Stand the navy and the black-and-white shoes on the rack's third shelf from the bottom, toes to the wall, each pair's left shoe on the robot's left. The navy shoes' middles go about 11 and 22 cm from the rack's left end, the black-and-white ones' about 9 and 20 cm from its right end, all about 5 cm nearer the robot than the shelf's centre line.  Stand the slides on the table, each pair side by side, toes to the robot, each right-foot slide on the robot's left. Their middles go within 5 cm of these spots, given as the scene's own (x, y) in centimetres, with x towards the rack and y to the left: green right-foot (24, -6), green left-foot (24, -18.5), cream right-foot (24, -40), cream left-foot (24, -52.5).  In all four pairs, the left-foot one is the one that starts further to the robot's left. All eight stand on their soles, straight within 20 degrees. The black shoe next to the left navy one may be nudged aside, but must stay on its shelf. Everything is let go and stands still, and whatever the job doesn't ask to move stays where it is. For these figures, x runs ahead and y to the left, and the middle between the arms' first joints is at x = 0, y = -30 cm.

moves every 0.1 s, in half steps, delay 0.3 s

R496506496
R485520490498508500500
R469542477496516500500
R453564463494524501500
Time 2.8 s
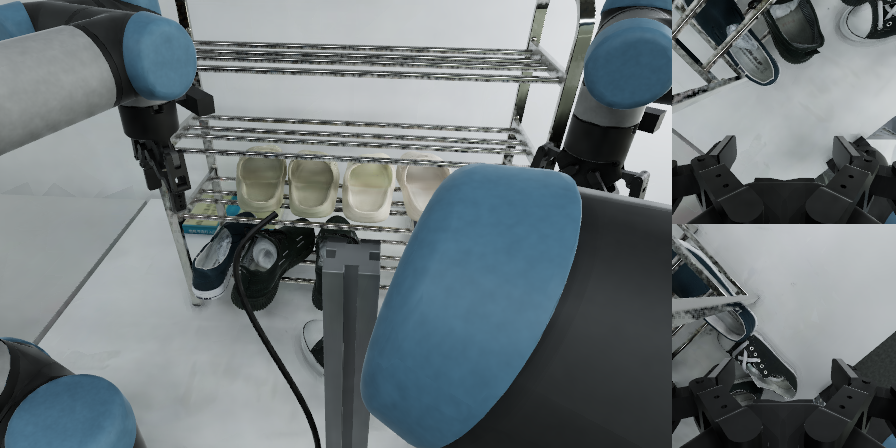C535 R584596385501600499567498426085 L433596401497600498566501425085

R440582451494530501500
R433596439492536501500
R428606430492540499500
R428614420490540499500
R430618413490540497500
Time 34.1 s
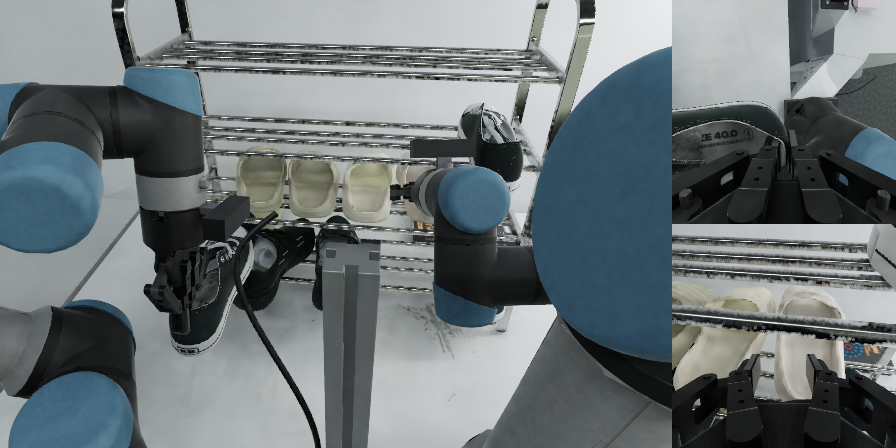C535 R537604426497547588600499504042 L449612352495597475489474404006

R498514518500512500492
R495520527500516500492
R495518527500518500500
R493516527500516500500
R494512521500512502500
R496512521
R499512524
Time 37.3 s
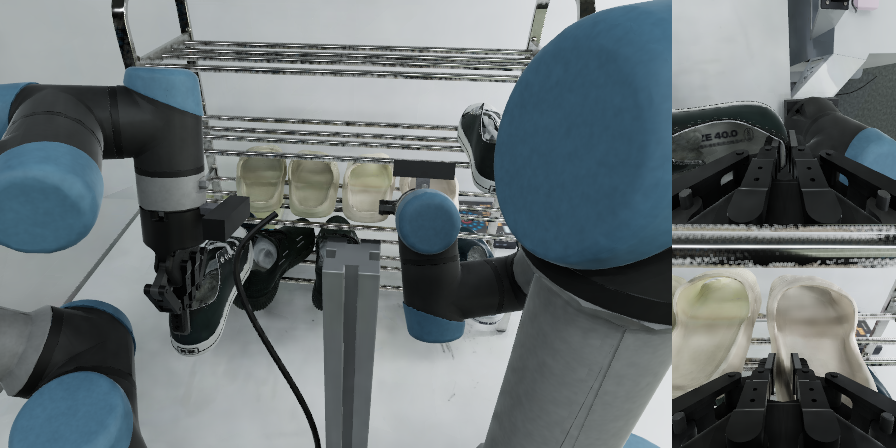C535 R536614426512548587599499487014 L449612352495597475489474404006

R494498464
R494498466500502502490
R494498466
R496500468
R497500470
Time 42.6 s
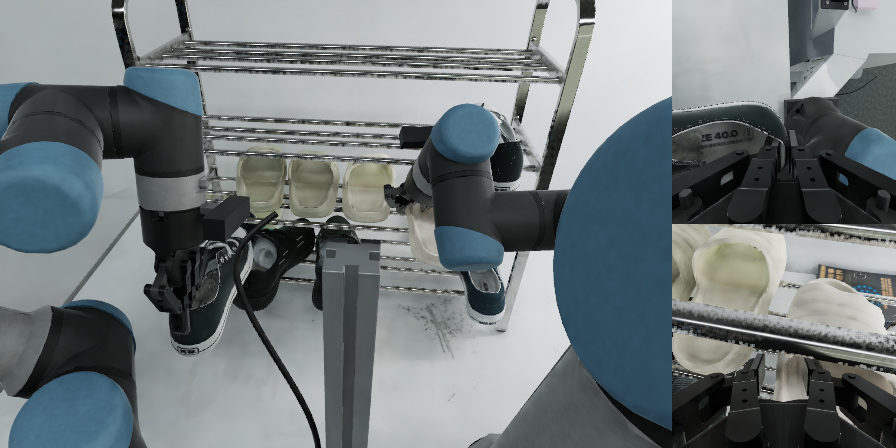C535 R534613425495576565600500509018 L449612352495597475489474404006

R500504500500500500491
R500492496498500500491
R499480490
R499470488
R499466488
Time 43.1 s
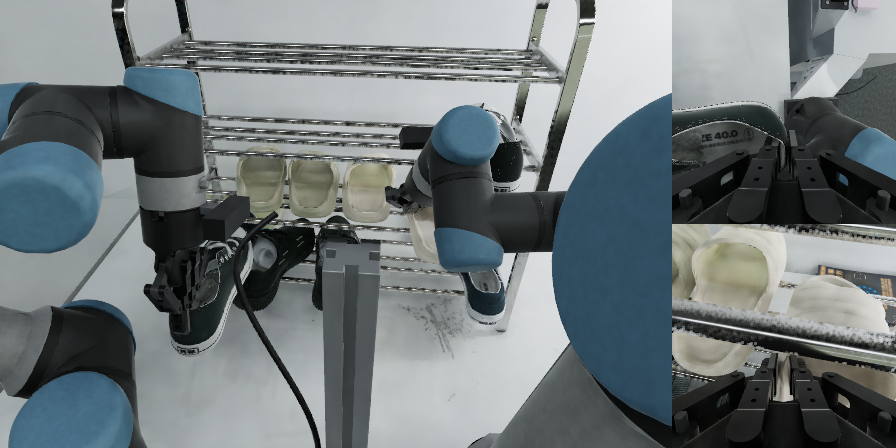C535 R534613425495576565600500509010 L449612352495597475489474404006

R499476494
R500484496
R498494500
R498494500
R498496502
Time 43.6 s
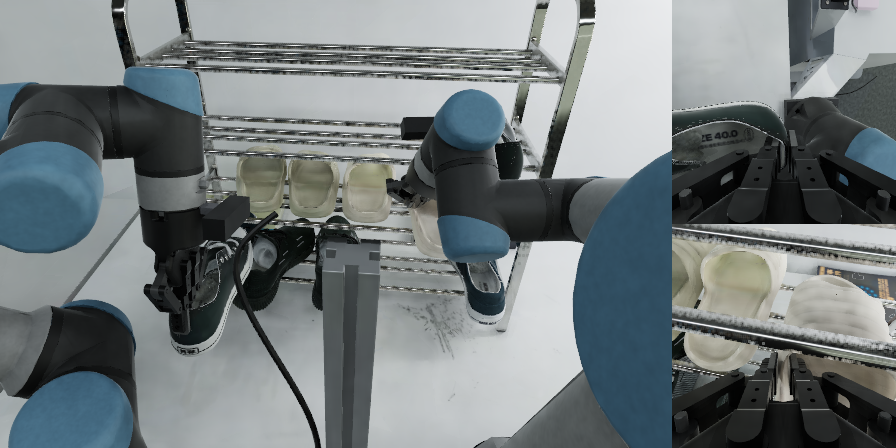C535 R534608423495576564600500509010 L449612352495597475489474404006

R500496502
R500496502
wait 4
R500500496
R499500490500508500491
R497498478498516502491
R494498468496526502491
R495494458496532504491
R495492452498538504491
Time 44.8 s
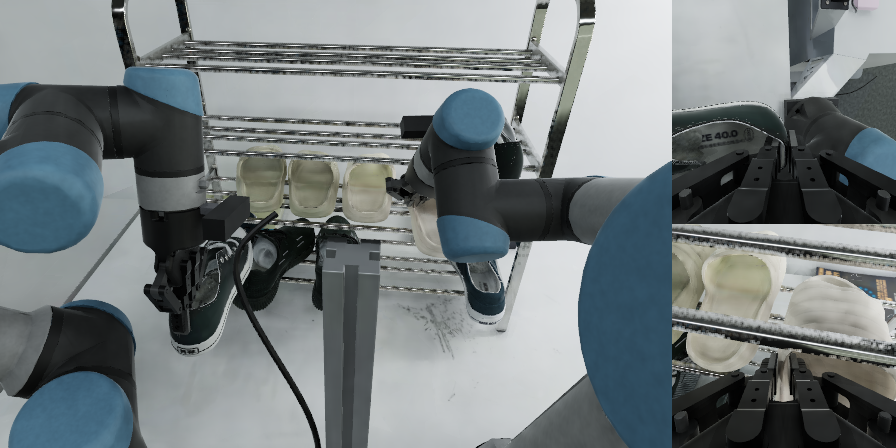C535 R534608422497576565600500504010 L449612352495597475489474404006

R498486446503542506491
R499482442507542505491
R501476441511542505491
R504474443512540503491
R506472447512538503491
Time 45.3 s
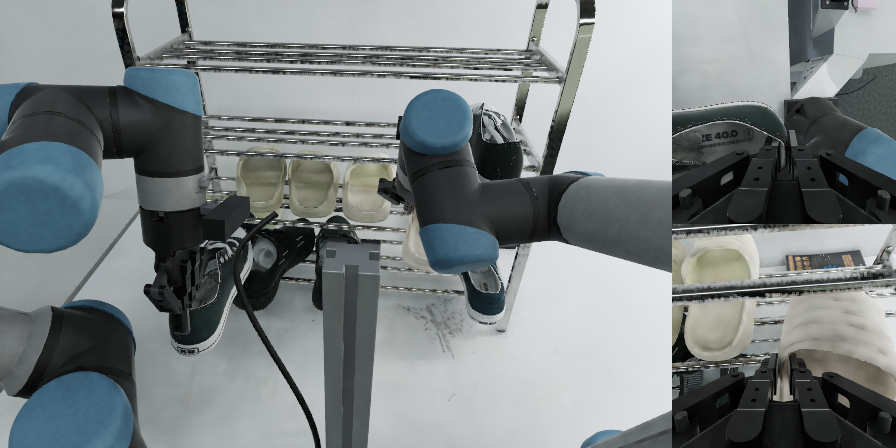C535 R533605411513576563597504475010 L449612352495597475489474404006

R507470453515534504491
R506472461515528504491
R503478471512520503491
R502488482508512501491
R501494492504504500491
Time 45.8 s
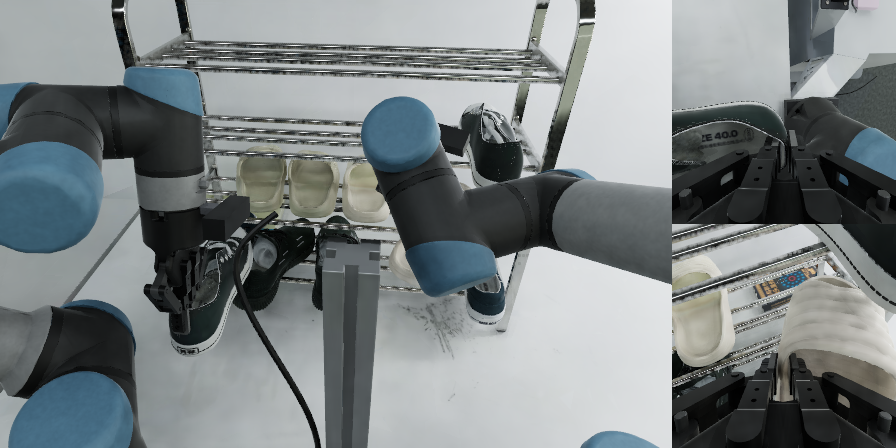C535 R535598400529570565586511450010 L449612352495597475489474404006

hold
hold
hold
hold
R502504498498502502491
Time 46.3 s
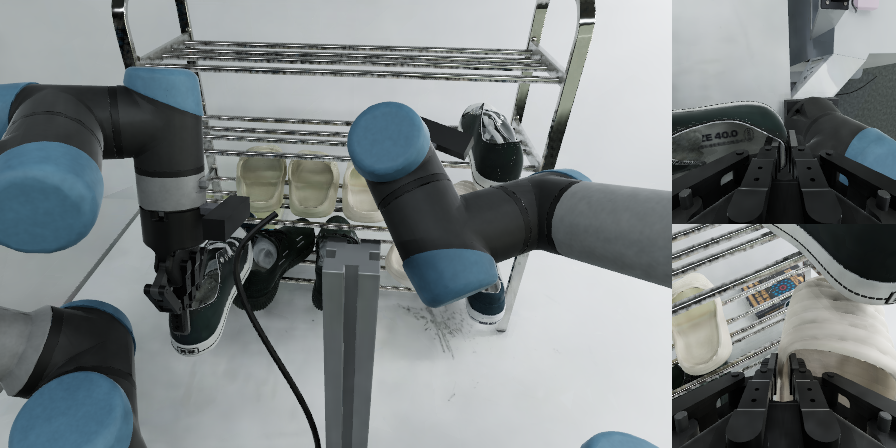C535 R535597398532568566583513446010 L449612352495597475489474404006

R502510498498506502491
R504518496494510505491
R506526495493516507491
R507534493489520509491
R511542491489526511491
R513548486487530512491
R516552482487536512491
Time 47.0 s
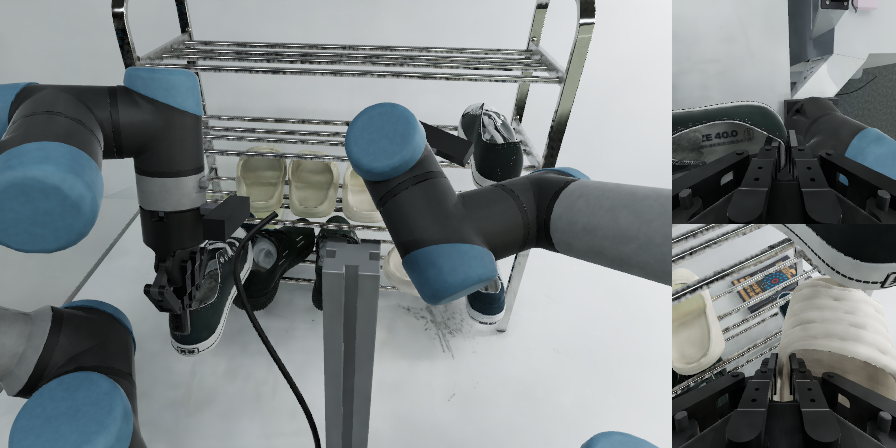C535 R536601397535572560577514438010 L449612352495597475489474404006

R518554478485540510491
R521556471485544508491
R522556467485548506491
R526554463486550504491
R527550459488552501491
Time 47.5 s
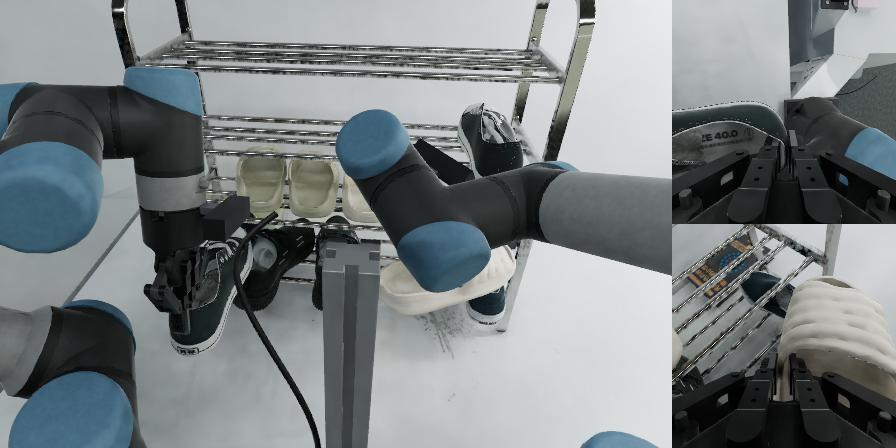C535 R539613392543580541556512418010 L449612352495597475489474404006

R529544454488552499491
R527540451489554495491
R528534448491554493491
R528528446493554489491
R528522446492550487491
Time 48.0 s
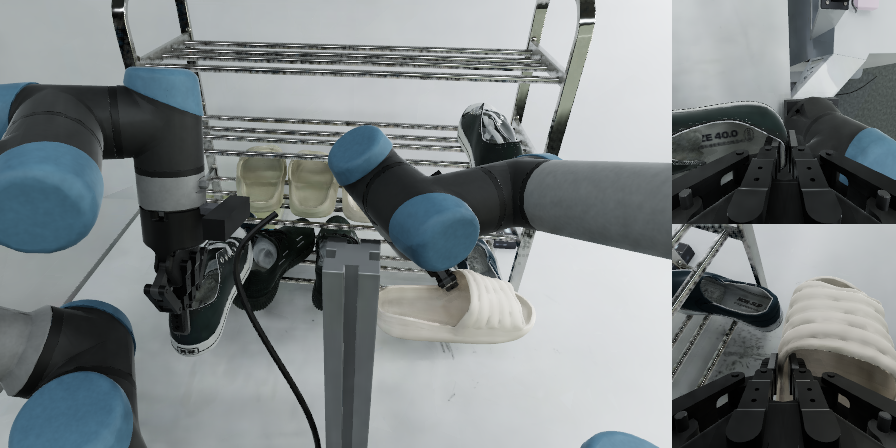C535 R545623382553583514520504402010 L449612352495597475489474404006

R524516449492548485491
R523510451494544483491
R521504455496540482491
R519502458498536482491
R518500462498532484491
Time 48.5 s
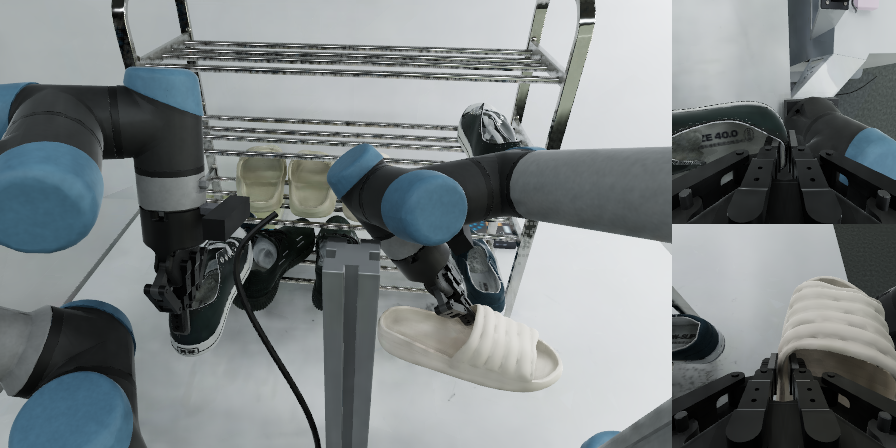C535 R551628369562577487481498402010 L449612352495597475489474404006

R514498468498528484491
R511496475498522486491
R508496483499516490491
R505498489499508494491
R504500498
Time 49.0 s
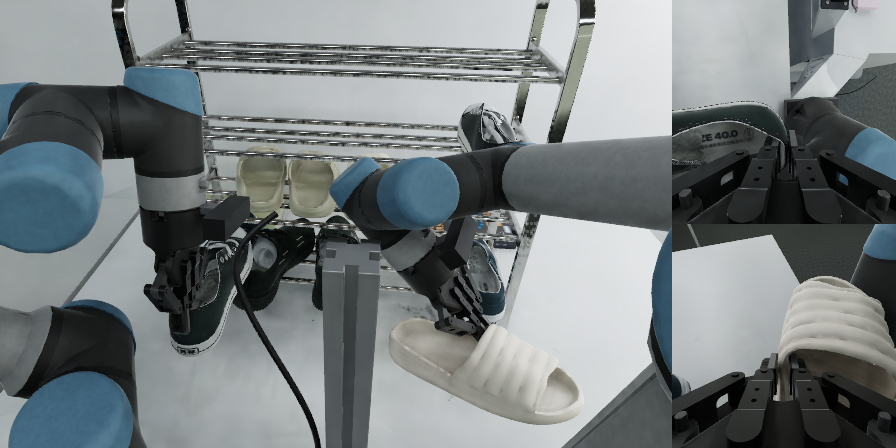C535 R555628361567568470458501409010 L449612352495597475489474404006

hold
hold
hold
hold
hold
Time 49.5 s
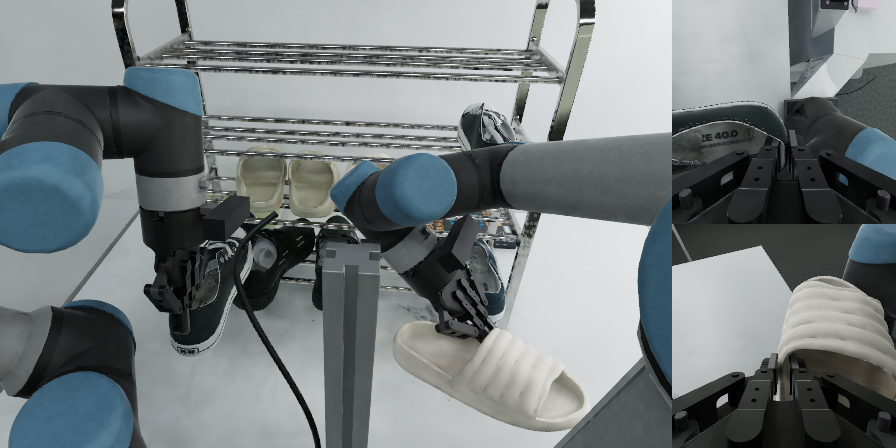C535 R555628359567567468455502411010 L449612352495597475489474404006

R498508500502508502491
R492528499513526505491
R482556498525550509491
R474580501536574512491
R465592508540590516491
R460594517540600516491
R458586523536598514491
R463572528530590513491
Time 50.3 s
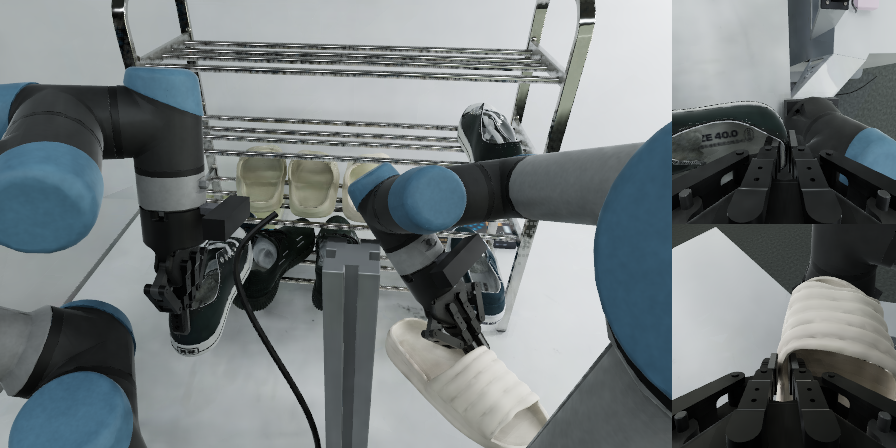C535 R551640360546578458423513438009 L449612352495597475489474404006

R469554528521572510491
R480532518513548507491
R491516507504522504491
R498504500
hold
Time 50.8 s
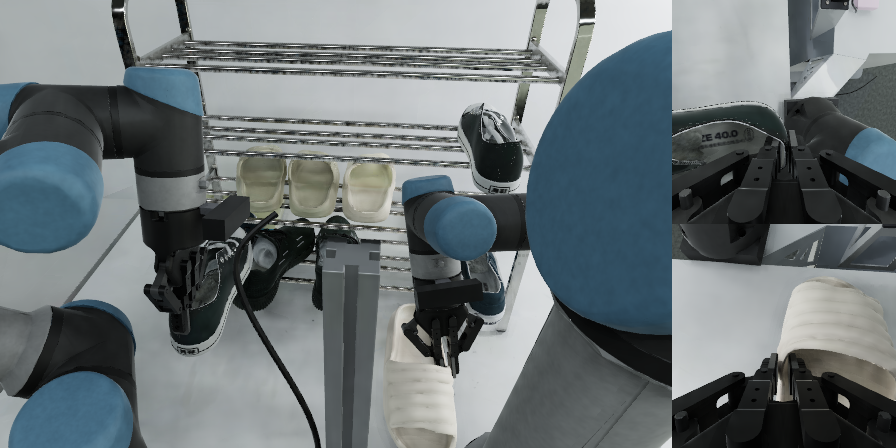C535 R543655366511590459401512499009 L449612352495597475489474404006

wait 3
R500512500
R500524500
R500534500
R500524498
R500526498
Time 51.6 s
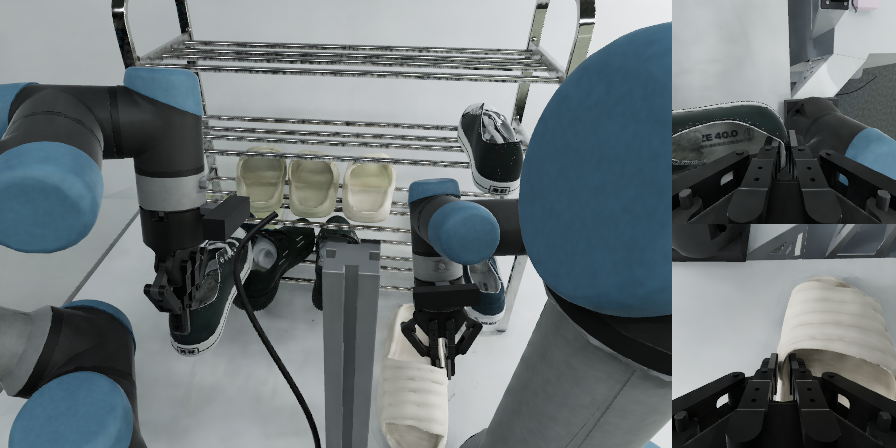C535 R543657366509591459401511502009 L449612352495597475489474404006

R500528498
R500536498
R500524498
R500520496
R500516498
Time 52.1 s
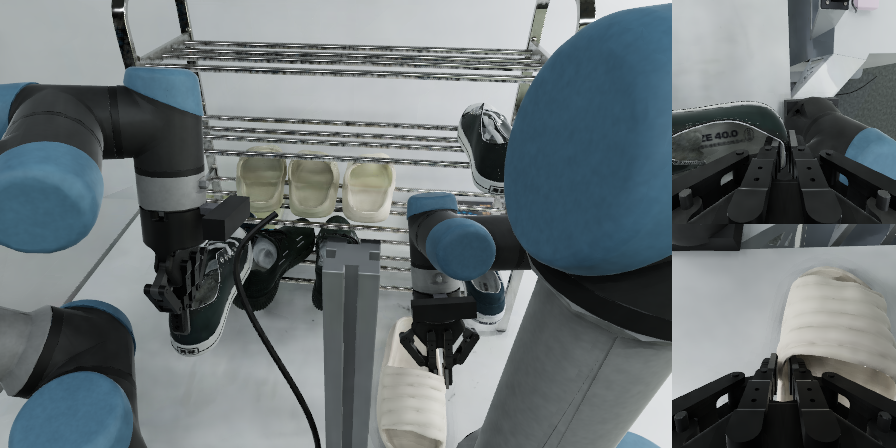C535 R543663367509591459401511502010 L449612352495597475489474404006

R500516498
R500512498
R500508496500500500521
R500504496500500500521
R500502498500500500521
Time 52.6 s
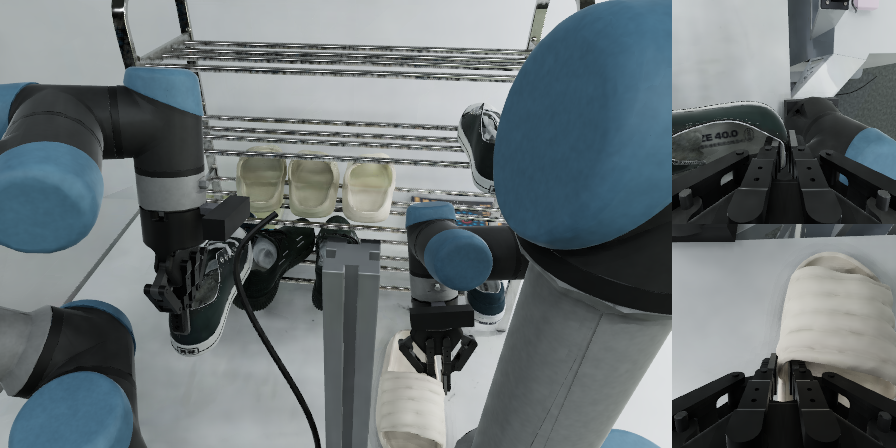C535 R543667367509591459401511502010 L449612352495597475489474404006

R500500498500500500512
R499496508
R500490516
R498478520504498500500
R500472514506498499500
